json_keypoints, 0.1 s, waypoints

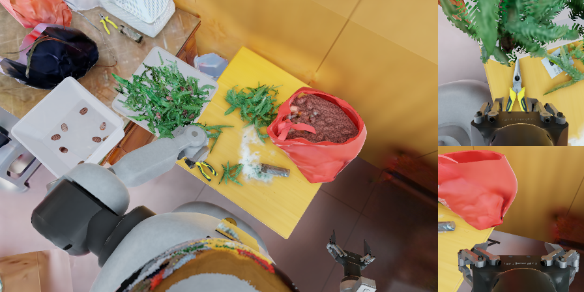R 301 -348 125, 78 20 -59, 26 -97 1, 102. L 258 237 6, 2 0 -100, 96 -26 2, 43. Camera 84 32 1234, 21 13 -97, 53 -85 0
{"right": {"points": [207.5, -372.1, 195.8, 285.3, -288.8, 124.4, 317.1, -406.3, 125.7]}, "left": {"points": [255.8, 236.7, 125.7, 288.1, 228.5, 6.2, 227.4, 245.1, 5.3]}}

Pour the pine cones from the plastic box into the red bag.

{"left": {"points": [169.7, 284.0, 188.8, 237.6, 280.6, 84.9, 178.6, 294.8, 65.4]}}
